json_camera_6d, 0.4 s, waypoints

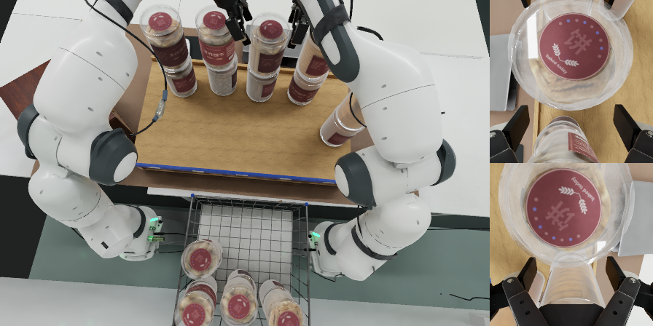R 135 -376 695, -14 25 96, 8 -96 27, 88. L 12 -382 691, 43 30 85, -7 95 -30, 88. Camera 970, 4 -27 -96
{"right": {"position": [0.135, -0.376, 0.695], "rotation": [-0.988, -0.109, -0.112, 0.076, -0.961, 0.266], "gripper": 0.088}, "left": {"position": [0.012, -0.382, 0.691], "rotation": [0.899, -0.070, -0.433, -0.071, 0.951, -0.301], "gripper": 0.088}}

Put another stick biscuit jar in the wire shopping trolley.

{"right": {"position": [0.123, -0.366, 0.707], "rotation": [-0.986, -0.113, -0.122, 0.076, -0.959, 0.273], "gripper": 0.088}, "left": {"position": [0.027, -0.374, 0.708], "rotation": [0.910, -0.043, -0.412, -0.076, 0.960, -0.268], "gripper": 0.088}}
